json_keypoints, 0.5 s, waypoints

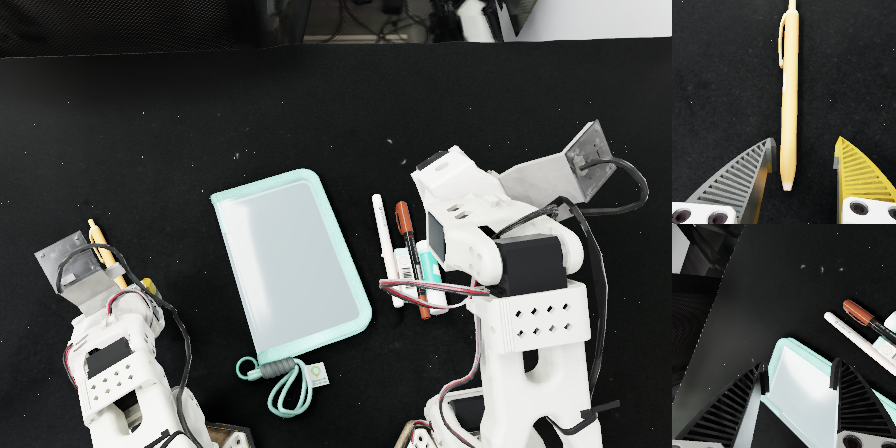R 194 -88 181, 71 10 -70, -54 -55 -64, 33. L 153 203 36, 57 33 -75, 54 -84 4, 31. Camera -14 5 539, 44 -2 -90, 0 -100 2
{"right": {"points": [108.4, -100.4, 265.0, 208.1, -73.3, 198.4, 179.2, -102.3, 164.6]}, "left": {"points": [84.4, 163.2, 126.3, 167.0, 181.9, 37.5, 139.4, 224.4, 35.3]}}

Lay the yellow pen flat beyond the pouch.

{"right": {"points": [108.4, -100.5, 265.0, 208.1, -73.1, 198.5, 179.1, -102.4, 164.4]}, "left": {"points": [65.6, 153.2, 166.0, 150.0, 171.6, 78.5, 120.5, 216.5, 76.1]}}
